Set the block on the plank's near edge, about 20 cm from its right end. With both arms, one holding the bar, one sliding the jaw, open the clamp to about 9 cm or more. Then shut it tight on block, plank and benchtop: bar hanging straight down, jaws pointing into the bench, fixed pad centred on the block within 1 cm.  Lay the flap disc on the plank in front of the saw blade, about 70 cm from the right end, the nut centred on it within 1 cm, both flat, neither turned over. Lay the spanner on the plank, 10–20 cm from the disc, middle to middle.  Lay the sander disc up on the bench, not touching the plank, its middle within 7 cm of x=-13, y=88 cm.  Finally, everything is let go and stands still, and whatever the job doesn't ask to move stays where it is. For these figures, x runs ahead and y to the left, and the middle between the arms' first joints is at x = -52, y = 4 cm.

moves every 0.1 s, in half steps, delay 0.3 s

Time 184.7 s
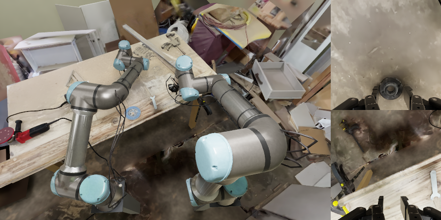C557 R519714419499597525400500495032 L434761501501599510400500505043

L501488498500500500460
L501476498
L501442496
L502410494
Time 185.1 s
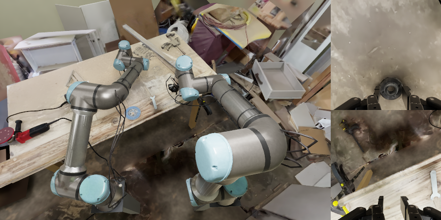C557 R519714419499597525400500495032 L434761501501599511400500505040

L504396468
L507396439
L514424387
L519450344
L522472311
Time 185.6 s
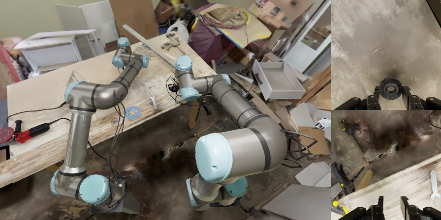C557 R520714419499597525400500495032 L434754500501599510400500505040

L522486291
L522496278
L522500272
L523502270
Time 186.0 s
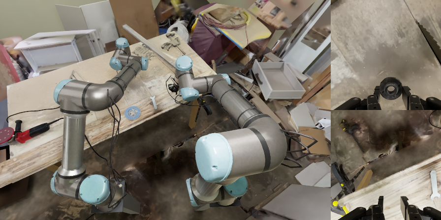C557 R520714419499597525400500495032 L435747484501599510400500505040

L523502270
L523502270
L521502269
L522506273
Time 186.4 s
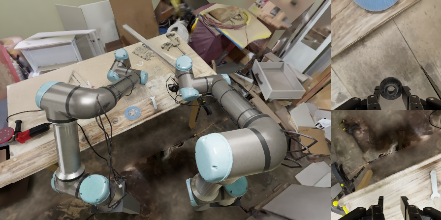C557 R520714419499597525400500495032 L438747457501599510400500505040

L520508277
L515522332
L510532385
L505534434
